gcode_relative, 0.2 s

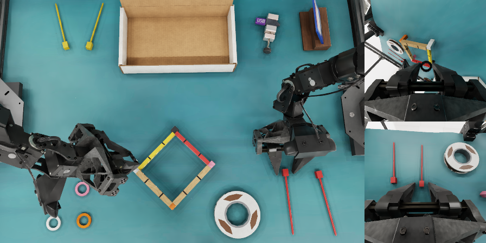R -118 -228 16, -74 -4 -67, -5 100 -1, 34. L -100 115 94, -1 -60 -80, 73 55 -42, 30. Camera -166 4 766, 21 0 -98, -2 -100 0

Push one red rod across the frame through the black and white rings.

T1 G91 G1 X0.0 Y0.0 Z0.0 A0.0 B0.0 C0.0 S34.0
T2 G91 G1 X7.6 Y-25.2 Z-2.4 A6.2 B-4.9 C1.7 S0.0
